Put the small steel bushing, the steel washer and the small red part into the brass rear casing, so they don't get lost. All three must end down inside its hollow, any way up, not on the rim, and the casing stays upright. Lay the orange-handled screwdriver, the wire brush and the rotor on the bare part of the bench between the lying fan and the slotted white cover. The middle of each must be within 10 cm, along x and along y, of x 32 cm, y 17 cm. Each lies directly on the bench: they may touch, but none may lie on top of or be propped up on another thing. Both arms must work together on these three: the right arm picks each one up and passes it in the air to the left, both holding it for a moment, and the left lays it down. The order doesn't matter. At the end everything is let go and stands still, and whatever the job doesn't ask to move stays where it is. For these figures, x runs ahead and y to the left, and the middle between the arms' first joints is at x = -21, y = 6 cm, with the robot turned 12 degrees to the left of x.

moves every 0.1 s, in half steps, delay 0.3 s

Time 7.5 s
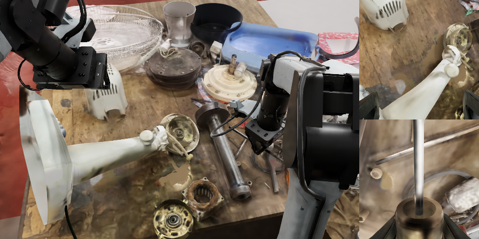C548 R549658366498600497575503566038 L452602363518587545598488485076

R472428533497544539490 L573520549506512484492
R459428537498548542490 L578528550505514482492
R440434535497548545490 L571530550505514482491
R429442534497550545490 L566530547507514481495
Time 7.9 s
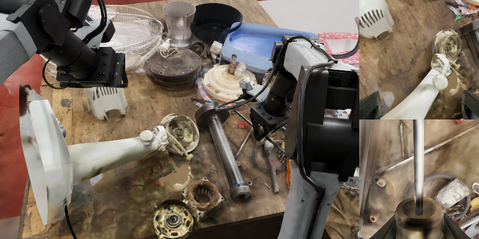C548 R549651372486599498584513553038 L461606369523586545597484480073

R420448532497550547490 L561536542505516482493
R416450534497550547490 L559544537503516482495
R408450540502550548490 L556546533501518483494
R406452549504550547490 L553544530501518483500
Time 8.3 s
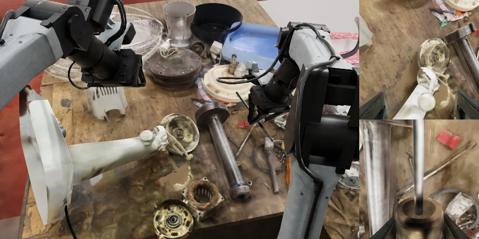C548 R544645378471596502590527533038 L470612375532584544594478474062

R407454551506550548490 L549540529504520484493
R408452547506550548490 L545540526504522484495
R410446548510550547490 L542538523504522484493
R409432552514550548490 L537538520504522484495
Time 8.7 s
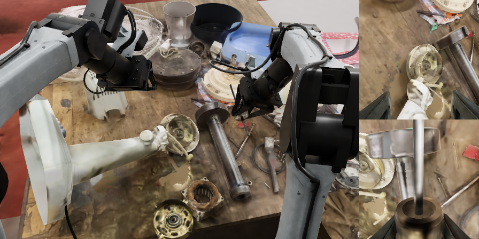C548 R533644382457590508590543511038 L476619380540581542591471469055

R409414559521550548490 L534534517504522484493
R408404563525548549490 L532530515503522482500
R402408563525546549490 L525526515504520484494
R411410564525544547490 L519524515502518485500
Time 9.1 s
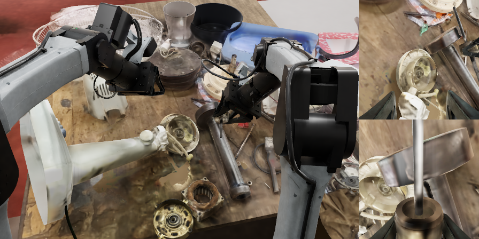C548 R522649385446583514582555485038 L482625383549578539586466461046

R428414566529534539490 L514518511501514489500
R431416569531524534490 L511516509502510491495
R440418564532520530490 L510512505501508496495
R453416558531518526490 L507512504501506496500
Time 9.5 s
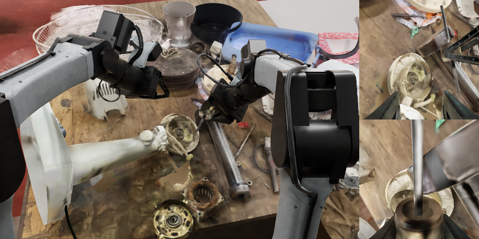C548 R512648387441576527567565465038 L485629385556575535580461455040

R461418549528516523490 L506514505
R467416543529512519490 L506514505
R470414540527508515490 L505514503
R474416537529504512490 L504514501
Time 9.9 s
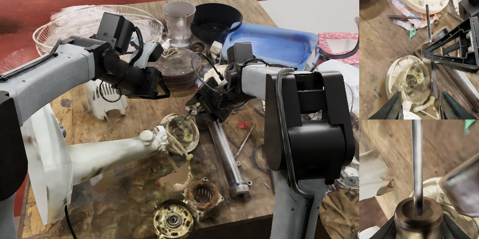C548 R504648392438570535557571460038 L486629386558574535579461453035

R474418537528502510490 L504512501
R474420537528500508490 L504512501
R473422535527500506490 L502510499
R479422534527498506490 L500508500
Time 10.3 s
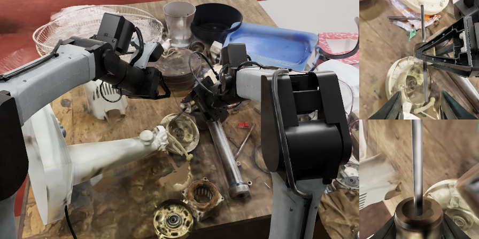C548 R501648394437567538553573457038 L486630386558573535579460453035

R484422536528500508490
R488420537528500508490
R488420537528500508490
R488422537528498508490
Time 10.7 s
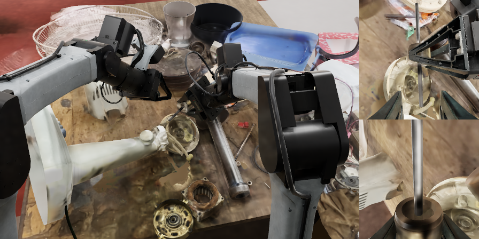C548 R498647393437568538553573457038 L486631386559573533577459451035

R488422537528498508490
R489424533527498506490
R490436524523498506490
R493452512516498506490
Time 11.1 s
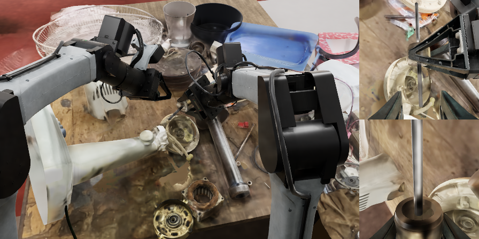C548 R498646394437567540552574458038 L486631386560573534577459451035

R495466504509498503490
R494480500505498503490
R498492499
hold
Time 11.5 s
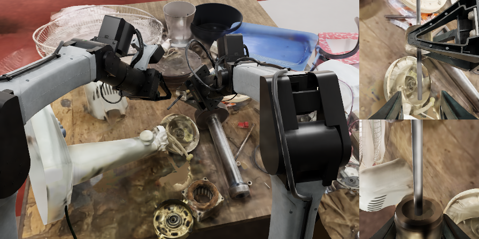C548 R498640398436562546551579465038 L486631386560573533577459451035

R499504498
R501504498
R501504498
R501504498
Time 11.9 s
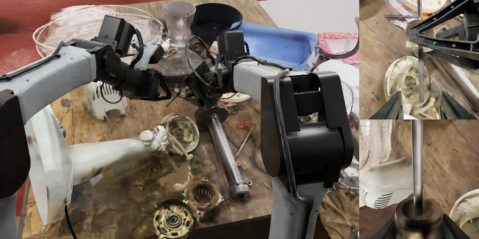C548 R497638398435560546550580467038 L486631386560573533577459451035

R502504499
R501504498
R501504498
R502504499
hold
L510510505
L517518509
L525526513
L527522515
L523508514
L525500513506498500500
L525494513506496500500
L523494514506496498500
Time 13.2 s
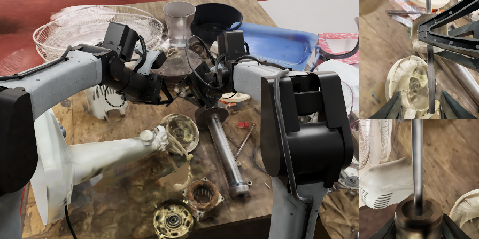C548 R497638398435560546550580467038 L487637388559574532578459452035

L523498514
L521498515
L519496513
L520494511
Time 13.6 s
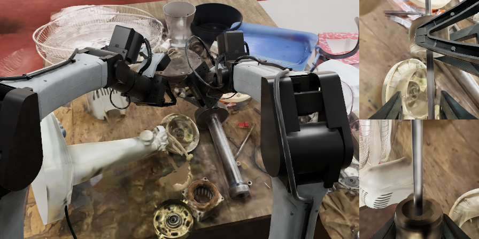C548 R497638398435560546550580466038 L490639388559574533578459452035

L520490511
L518488511
L516486510
L513484509506498500466
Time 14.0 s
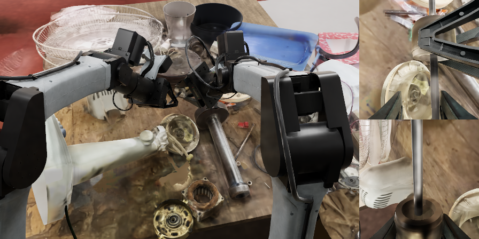C548 R497638398435560546550580466038 L491641389559574533578459453035

L513480509506498500466
L504484513507496502486
R496500499 L498486513505496503494
R496500499 L498486513505496503494
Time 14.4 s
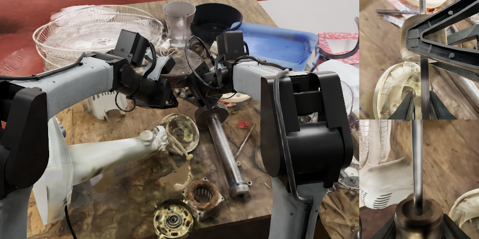C548 R497638398435561546550580466038 L493641388561573531576457451011

L500488513504496501494
R498502499 L501490510
R499506496 L501492510
R498506494 L500494508
